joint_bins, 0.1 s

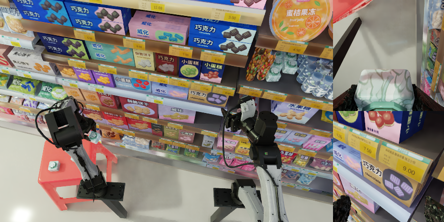R joints 3 40 53 -28 -22 -9, 264 -232 540, 87 42 -25, 44 -90 4, 75. L joints 27 109 68 -60 10 -42, 268 413 218, -9 -24 -97, 93 -36 0, 52. Camera -262 -10 1315, 54 3 -84, 6 -100 0

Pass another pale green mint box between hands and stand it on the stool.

117 131 133 126 123 126 203 135 134 133 129 127 133 30
